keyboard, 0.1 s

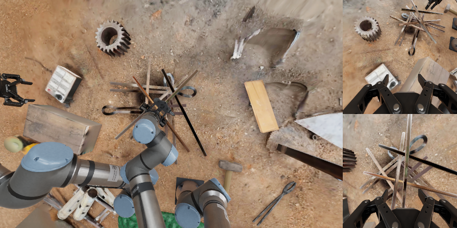R -215 796 15, -13 96 25, 73 26 -63, 88. L -789 646 106, 35 94 -1, 30 -12 -95, 87. Camera 956, -16 99 0, 99 16 0

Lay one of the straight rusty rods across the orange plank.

R> d4 f5 w2 e1
